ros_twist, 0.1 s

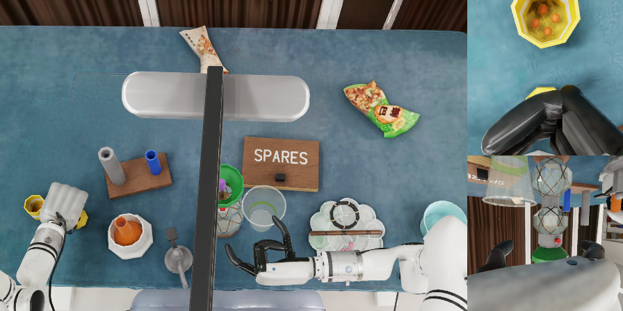R 310 -55 181, 83 49 -26, -51 86 -1, 98, tips -2 74 140, -10 162 144, -18 70 92, -34 75 80, -51 77 69. L 391 345 19, 1 -1 -100, 97 -24 1, 28, tips -2 97 119, 17 124 146, 20 69 88, 37 74 78, 53 77 69. Camera 7 -18 1209, 42 0 -91, 0 -100 0

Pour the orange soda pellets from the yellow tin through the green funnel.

right_twist: {linear: {x: 0.000, y: 0.000, z: 0.000}, angular: {x: 0.00, y: 0.00, z: 0.00}}
right_gripper: {position: 0.104}
right_thumb: {thumb_x: 0.000, thumb_y: 0.000, thumb_z: 0.000}
right_index: {index_x: 0.000, index_y: 0.000, index_z: 0.000}
right_middle: {middle_x: 0.000, middle_y: 0.000, middle_z: 0.000}
right_ring: {ring_x: 0.000, ring_y: 0.000, ring_z: 0.000}
right_little: {little_x: 0.000, little_y: 0.000, little_z: 0.000}
left_twist: {linear: {x: 0.010, y: 0.005, z: 0.021}, angular: {x: 0.00, y: 0.00, z: 0.00}}
left_gripper: {position: 0.035}
left_thumb: {thumb_x: 0.000, thumb_y: 0.000, thumb_z: 0.000}
left_index: {index_x: 0.000, index_y: 0.000, index_z: 0.000}
left_middle: {middle_x: 0.000, middle_y: 0.000, middle_z: 0.000}
left_ring: {ring_x: 0.000, ring_y: 0.000, ring_z: 0.000}
left_little: {little_x: 0.000, little_y: 0.000, little_z: 0.000}
